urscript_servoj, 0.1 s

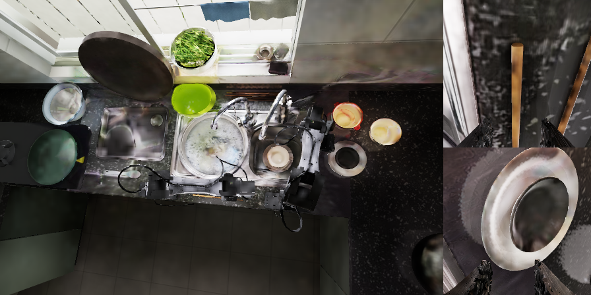R joints -12 90 59 -60 37 -1, 232 -463 97, -13 -59 -80, -15 -78 60, 31. L joints -85 119 89 -67 0 2, 31 -50 32, -1 12 -99, -100 -4 1, 35. Camera -6 -211 1155, 20 19 -96, 9 -98 -17
servoj([-0.2093, 1.5626, 1.0370, -1.0430, 0.6479, -0.0220]) # right
rq_move(172) # right
servoj([-1.4854, 2.0809, 1.5562, -1.1663, 0.0010, 0.0388]) # left
rq_move(159) # left

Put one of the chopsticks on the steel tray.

rq_move(174) # right
servoj([-1.4803, 2.0904, 1.5251, -1.0830, -0.0010, 0.0526]) # left
rq_move(163) # left
